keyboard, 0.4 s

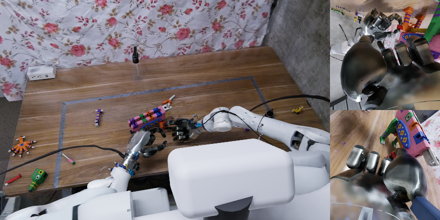R -1 1000 699, -97 1 23, -1 -100 1, 11, tips 4 -161 235, 4 -180 236, 9 -149 145, 31 -152 139, 49 -153 126. L 2 938 589, 86 39 31, -20 -31 93, 14, tips -30 159 223, -29 181 220, -17 158 128, 3 162 122, 21 171 111. Camera 1060, 0 78 62, 100 0 0

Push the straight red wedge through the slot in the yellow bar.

R> f1 w1 z28 thumb -5 13 5 index -4 -14 4 L> z3
